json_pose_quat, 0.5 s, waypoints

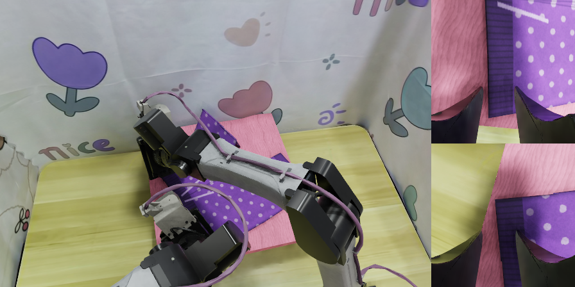R 370 131 121, 57 37 -74, 35 -92 -19, 38. L 179 47 120, 73 -1 -69, 33 -87 36, 36. Camera -50 53 834, 54 -9 -84, -16 -99 0
{"right": {"position": [0.370, 0.131, 0.121], "rotation": [0.151, -0.922, -0.135, -0.331], "gripper": 0.038}, "left": {"position": [0.179, 0.047, 0.120], "rotation": [0.107, 0.889, 0.229, 0.382], "gripper": 0.036}}

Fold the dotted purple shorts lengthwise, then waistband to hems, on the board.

{"right": {"position": [0.371, 0.132, 0.121], "gripper": 0.040}, "left": {"position": [0.177, 0.048, 0.122], "rotation": [0.101, 0.894, 0.230, 0.372], "gripper": 0.035}}
